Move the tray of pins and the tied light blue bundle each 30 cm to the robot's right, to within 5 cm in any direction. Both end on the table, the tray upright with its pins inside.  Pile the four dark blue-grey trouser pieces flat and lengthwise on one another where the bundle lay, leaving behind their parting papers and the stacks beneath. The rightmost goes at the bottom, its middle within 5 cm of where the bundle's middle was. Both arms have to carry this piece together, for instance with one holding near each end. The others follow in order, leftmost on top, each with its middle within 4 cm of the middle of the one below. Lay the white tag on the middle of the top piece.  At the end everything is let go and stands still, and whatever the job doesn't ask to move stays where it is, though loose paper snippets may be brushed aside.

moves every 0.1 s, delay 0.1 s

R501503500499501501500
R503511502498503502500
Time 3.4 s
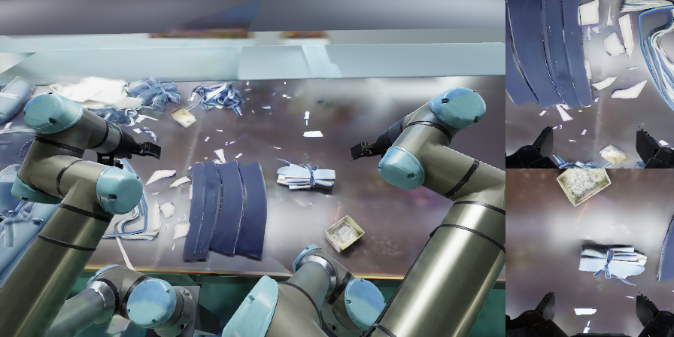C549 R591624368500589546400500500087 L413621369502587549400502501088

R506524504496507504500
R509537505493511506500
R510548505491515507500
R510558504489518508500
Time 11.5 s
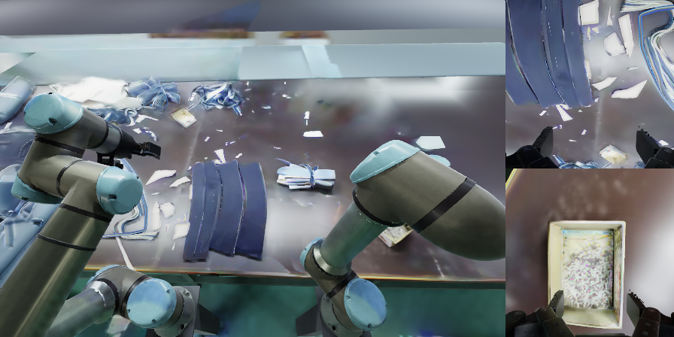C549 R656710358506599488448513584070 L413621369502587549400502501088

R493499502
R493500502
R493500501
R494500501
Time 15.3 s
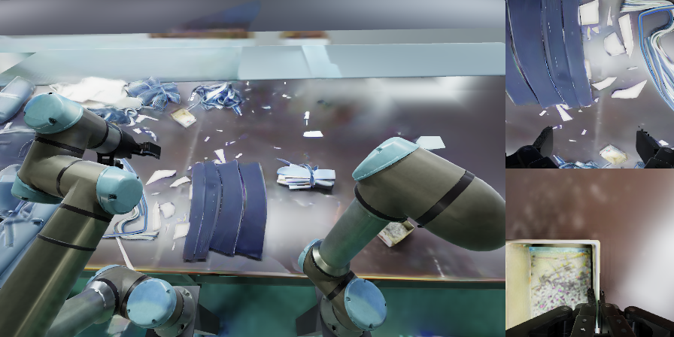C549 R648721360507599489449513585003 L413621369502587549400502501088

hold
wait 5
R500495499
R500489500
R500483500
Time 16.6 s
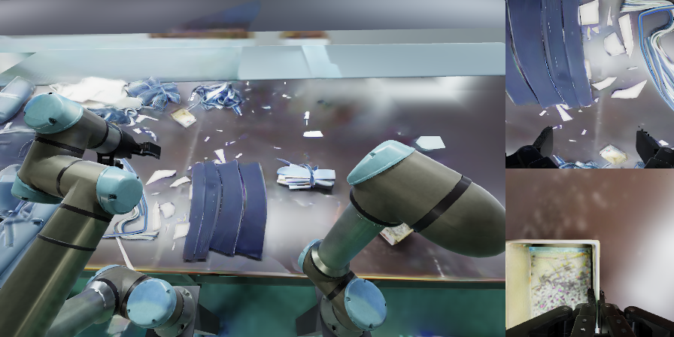C549 R647715360507599488449513585003 L413621369502587549400502501088

R501494500
hold
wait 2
R521501495
R558505482
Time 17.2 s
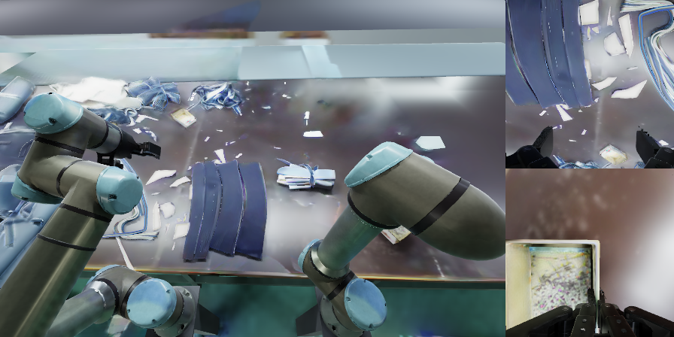C549 R648713360507599489449513585003 L413621369502587549400502501088

R573508475
R548506481
R514503494
hold
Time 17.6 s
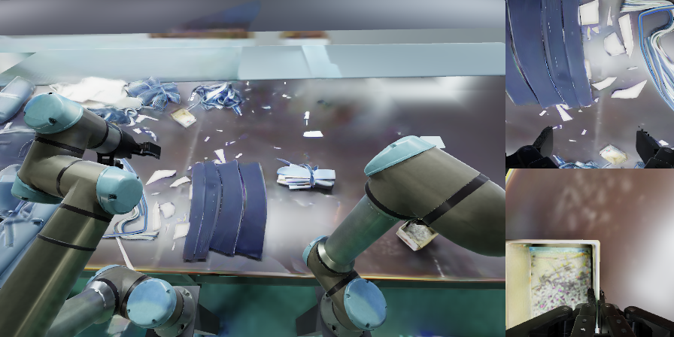C549 R667714354507599489449513585003 L413621369502587549400502501088

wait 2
R499507500
R499513500
R499517500
R500517500
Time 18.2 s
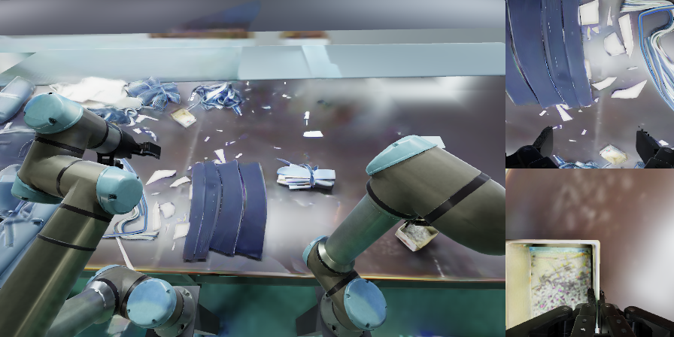C549 R667717354507599489449513585003 L413621369502587549400502501088

R500512499
R499506499500500500532
R499501499500500500532
R500501499500500500532
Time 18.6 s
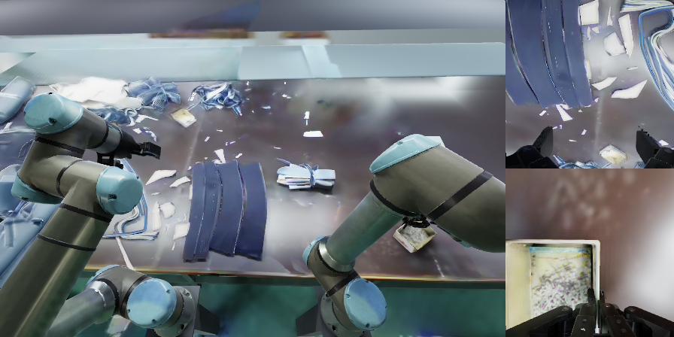C549 R667721354507599489449513585010 L413621369502587549400502501088

R500500500500500500518
hold
hold
hold
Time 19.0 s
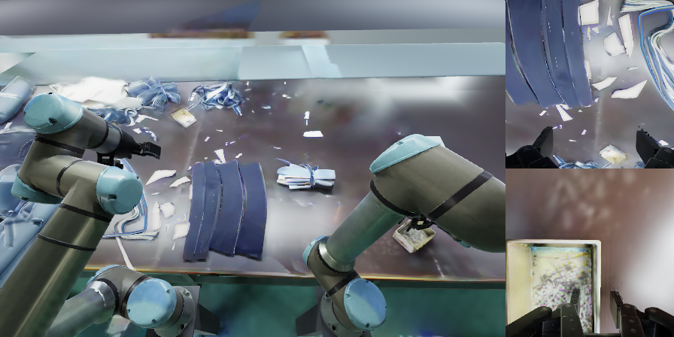C549 R667721354507599489449513585035 L413621369502587549400502501088

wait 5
R500494500500500500526
R500488500500500500526
R501483500500500500525
R501483500500500500511
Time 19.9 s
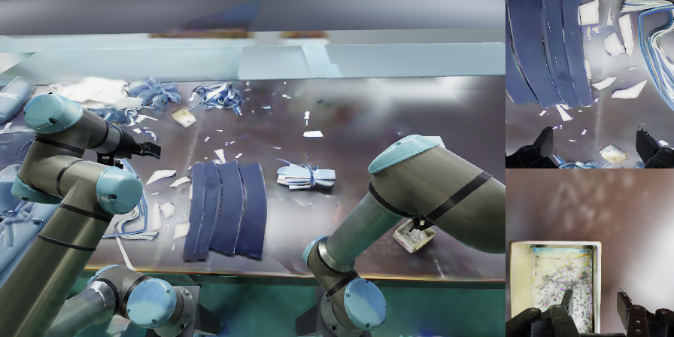C549 R667718354507599489449513585056 L413621369502587549400502501088

R501483500
R501482500
R501482500
R501483501
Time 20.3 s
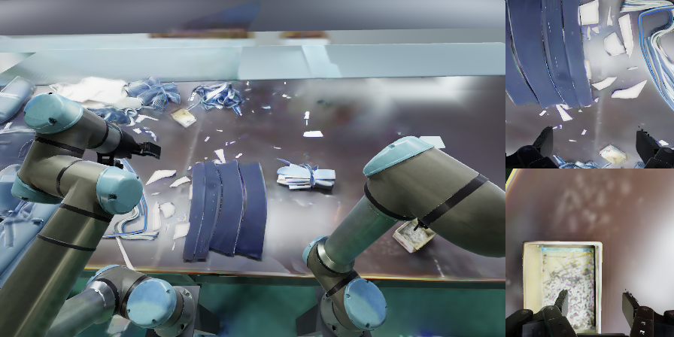C549 R667713354506599488449513585061 L413621369502587549400502501088

R501483501500500500526
R501483501500500500526
R501482500501500500525
R501483500501500499511
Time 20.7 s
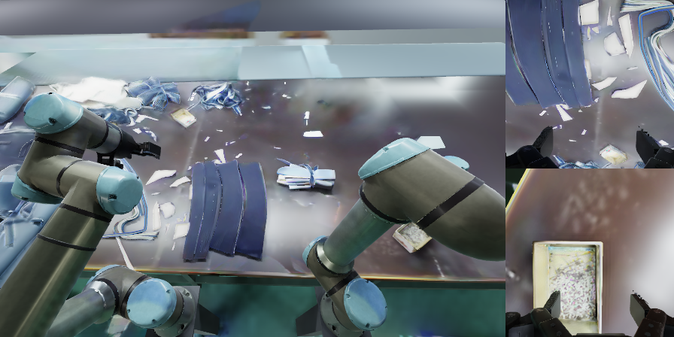C549 R667707354506599488449513585082 L413621369502587549400502501088

R501482500
R501483501
R501482501
R500483501
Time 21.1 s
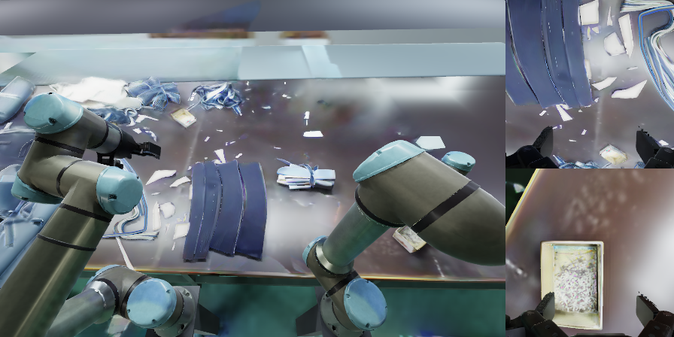C549 R667701353507599489450513585087 L413621369502587549400502501088

R500489500
R500495500
hold
hold
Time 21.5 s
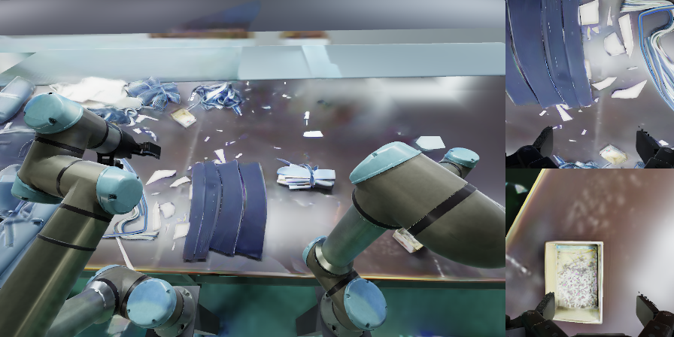C549 R667697354507599489449513585087 L413621369502587549400502501088

R500499502500499500500
R497500508500495501500
R492500517500488501500
R486502525500482502500
R480502533500476502500
R475502539500472503500
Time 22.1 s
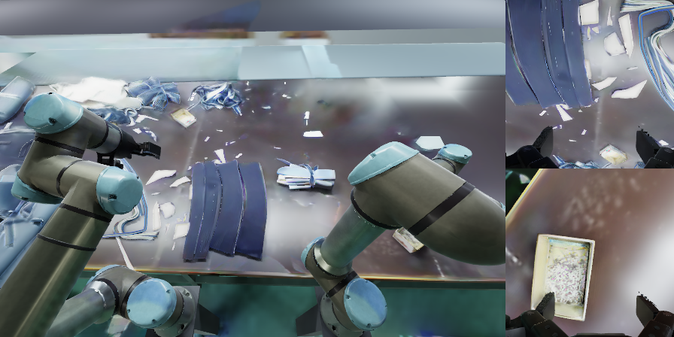C549 R663697360507599490436512576087 L413621369502587549400502501088

R468503545500467503500
R463503549500463504500
R457504551500460504500
R452503552500457504500
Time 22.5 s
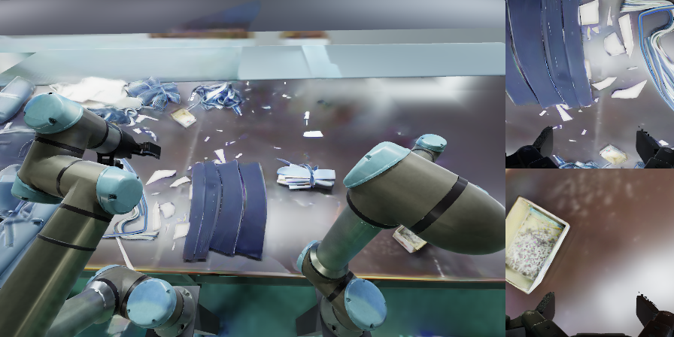C549 R651698376507600493410509543087 L413621369502587549400502501088

R446504552500456504500
R441504552500454503500
R437505549500454503500
R433505545500454503500
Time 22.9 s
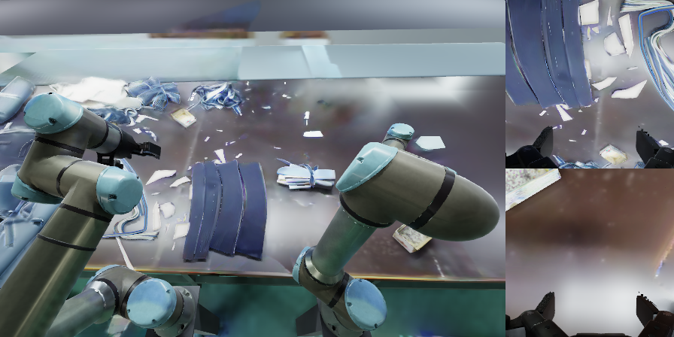C549 R632699394505600496401505488087 L413621369502587549400502501088

R432505542500455503500
R431505537500456503500
R432505532500457503500
R434504527500460503500
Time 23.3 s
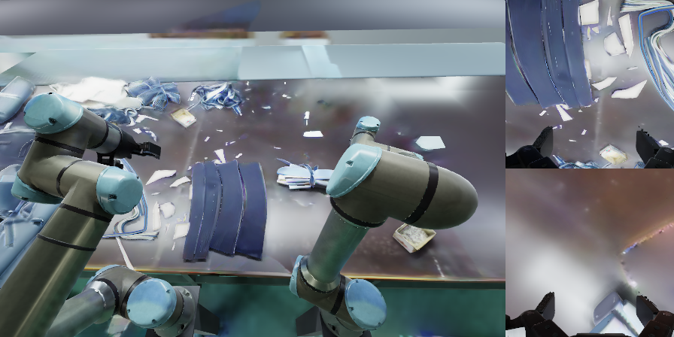C549 R607701408503600498423501437087 L413621369502587549400502501088

R438504522500464502500
R443504518500468502500
R450504514500472501500
R459503511500477501500
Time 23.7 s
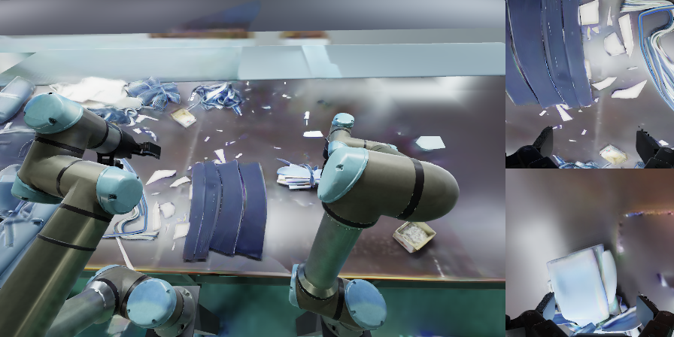C549 R585702416501600499458500409087 L413621369502587549400502501088

R470503507500483501500
R482502504500490501500
R492502502500496501500
R497501501
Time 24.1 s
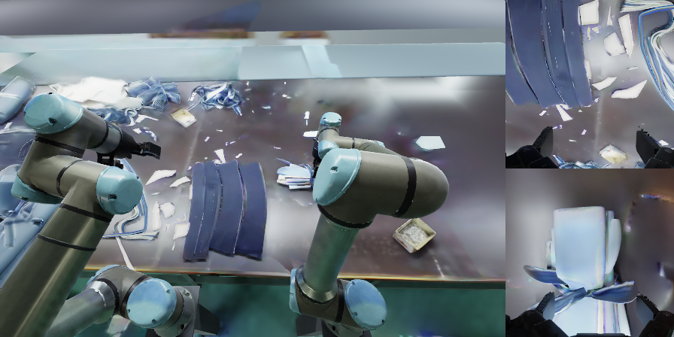C549 R575703418500600500477500403087 L413621369502587549400502501088

R499501501
R500500500
hold
R501506502
R501512504500502500500
R502516505500503500500
R502516504500504500500
